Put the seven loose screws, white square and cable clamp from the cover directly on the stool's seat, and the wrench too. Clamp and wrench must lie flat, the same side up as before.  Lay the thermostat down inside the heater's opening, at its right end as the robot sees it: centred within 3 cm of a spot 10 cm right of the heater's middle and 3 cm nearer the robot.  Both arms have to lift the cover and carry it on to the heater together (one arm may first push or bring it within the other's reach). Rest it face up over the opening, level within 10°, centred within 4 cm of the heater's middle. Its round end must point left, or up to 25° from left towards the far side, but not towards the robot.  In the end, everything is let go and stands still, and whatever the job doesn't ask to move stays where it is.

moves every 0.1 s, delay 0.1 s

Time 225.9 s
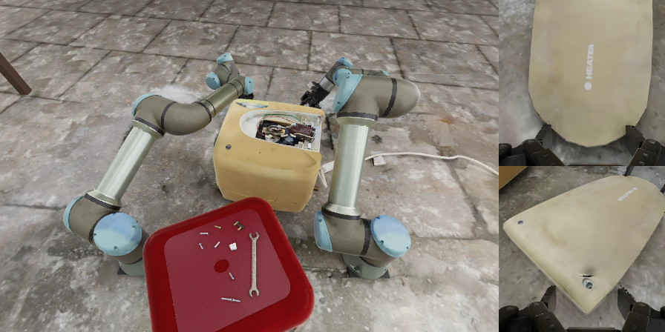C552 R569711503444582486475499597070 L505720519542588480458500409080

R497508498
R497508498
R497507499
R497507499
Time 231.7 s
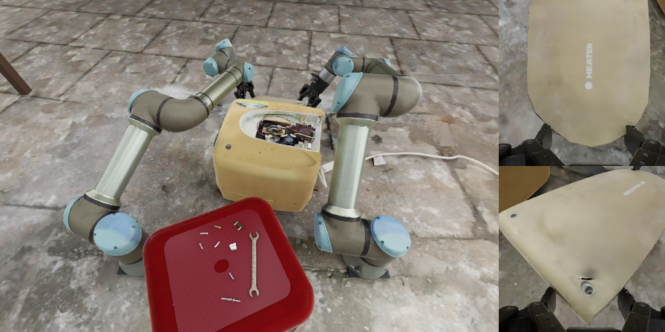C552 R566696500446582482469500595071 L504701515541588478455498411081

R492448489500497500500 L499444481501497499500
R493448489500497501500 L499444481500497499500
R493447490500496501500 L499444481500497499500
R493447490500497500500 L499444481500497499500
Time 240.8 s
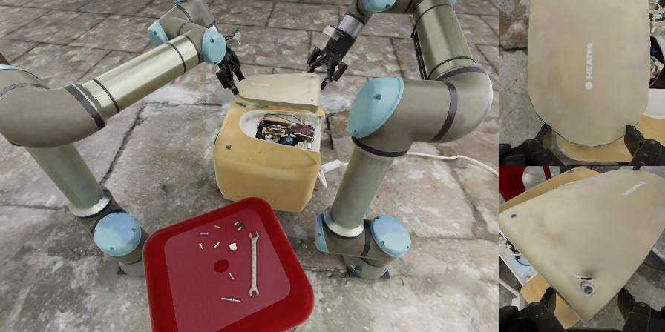C552 R558624440452582470447500585071 L494628439546588489478499402081

R497500486 L502497485
R497501483 L501498482
R497501484 L501498482
R497501484 L501498482
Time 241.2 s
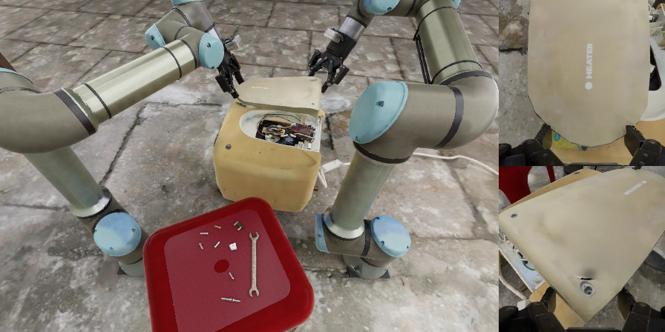C552 R558624434452582469446501584071 L494628434546588489479499402081

R497500485 L501498483
R497500485 L501498483
R497500485 L501498483
R497501485500499501500 L501498482501499499500
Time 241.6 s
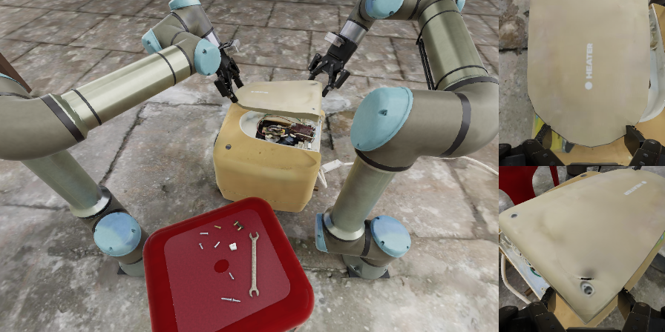C552 R557624429452582469446501584071 L494628428546588489479499402081

R498501485 L501498482
R498501485 L501498482
R498500484 L501498483
R497502485 L501500484
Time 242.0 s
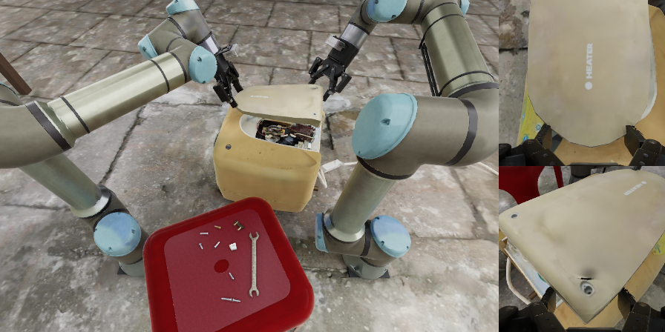C552 R557625423452582469445500584071 L493628422546588490480500402081

R497505485 L501502484
R497507486 L501504484
R498507486 L501504484
R498506487 L501504485
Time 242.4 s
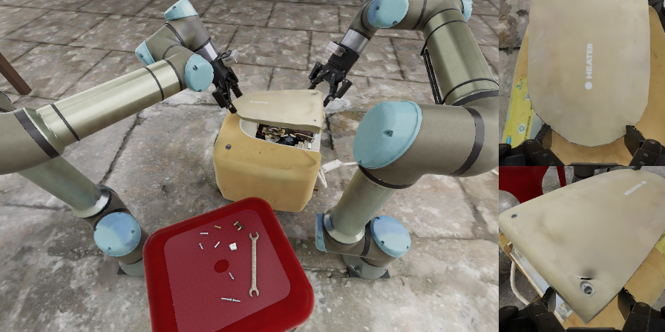C552 R557626418452582469445500584071 L493630417546588490480500402081

R498509492 L502507490
R498513496 L502511494
R498514499 L502511498
R498508499 L502506498
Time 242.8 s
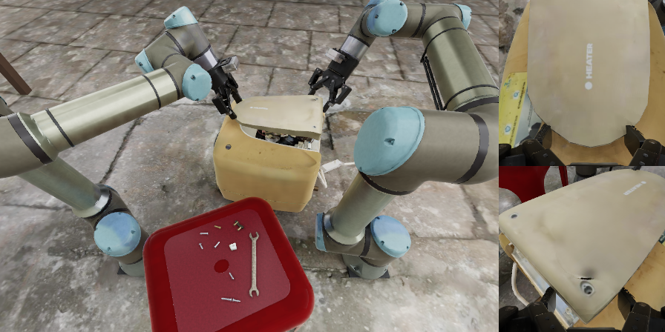C552 R556630415452582469445500584071 L492634414546588490480500402081

R499502500 L502500499
R501500500 L500498498
R502500500 L498498498
R505500500 L495498498
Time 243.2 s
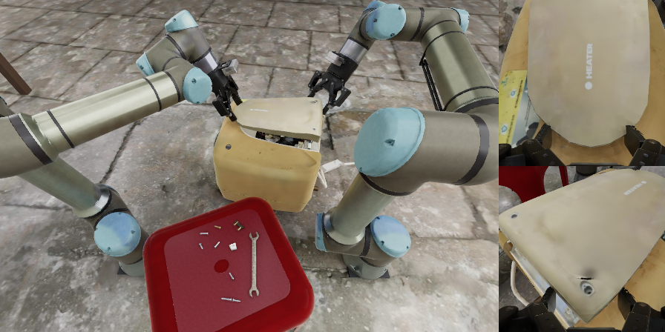C552 R556631415452582469445500584071 L493635414546588490480500402081

R507500500 L493499500
R509499500 L491498500
R509498500 L490497500
R513492501 L487491499
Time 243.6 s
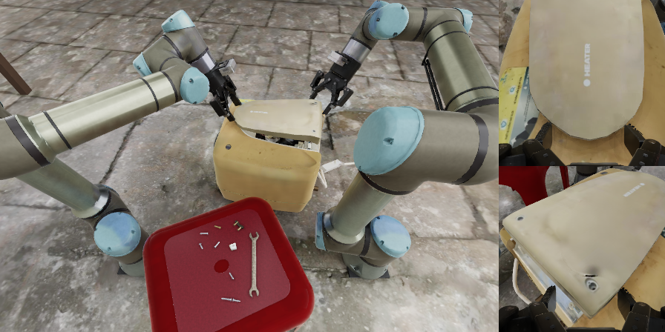C552 R559631415452582469446500584070 L490635413546588490479500402080

R515487501 L484487499
R520475501 L481473499
R521467501 L479463500
R521459502 L480456500
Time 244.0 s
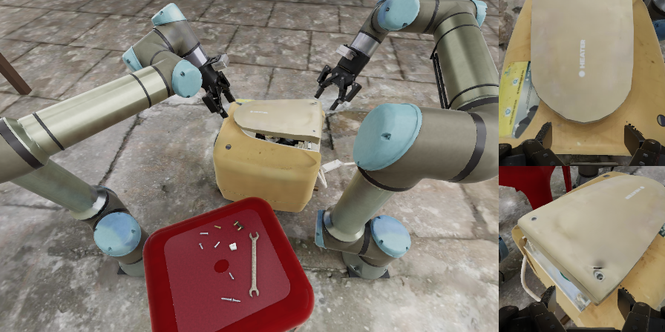C552 R564625415452582469446500584070 L485629413546588490479500402080

R519459502 L481457500
R514468501 L487466499
R510478500 L491475500
R504491500 L496488500
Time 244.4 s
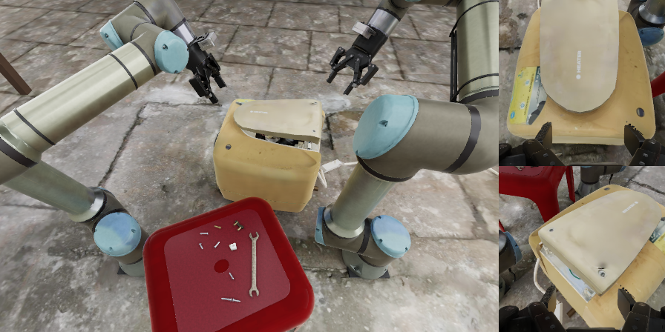C552 R570611415452582469446500584070 L479615413546588490479500402080

R502496501 L498493500
hold
hold
hold
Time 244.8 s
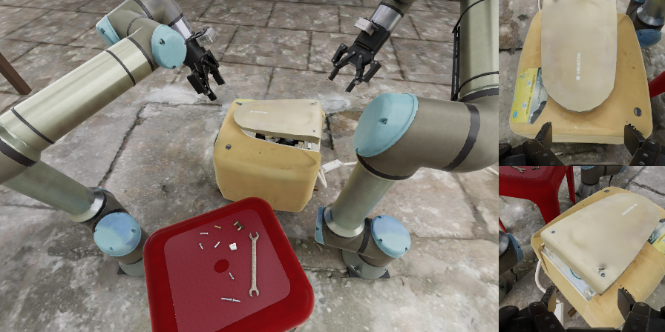C552 R571610416452582469446500584070 L478613413546588490479500402080

hold
hold
hold
hold
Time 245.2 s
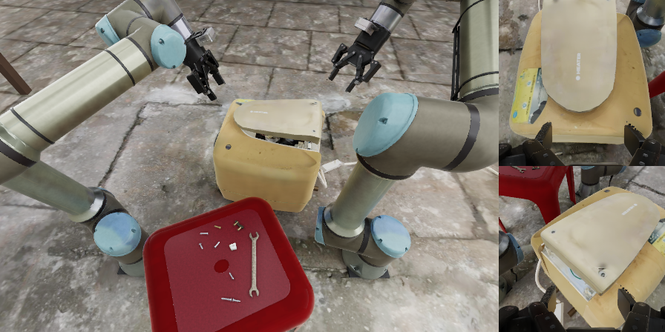C552 R571610416452582469446500584070 L478613413546588490479500402080

hold
hold
hold
hold
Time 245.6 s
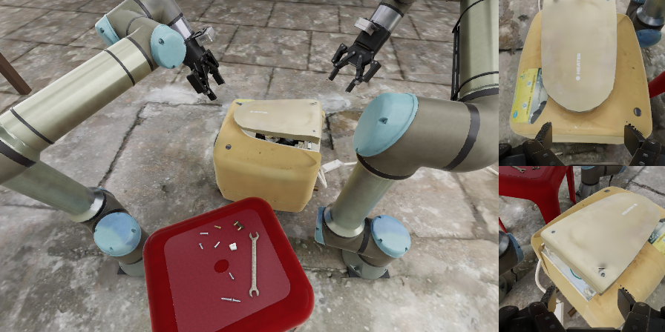C552 R571610416452582469446500584070 L478613413546588490479500402080

hold
hold
hold
hold
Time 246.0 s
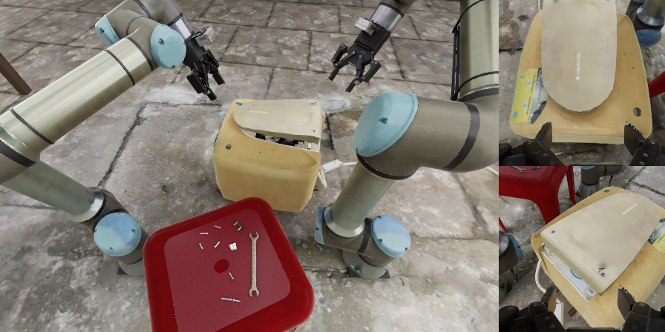C552 R571610416452582469446500584070 L478613413546588490479500402080

done
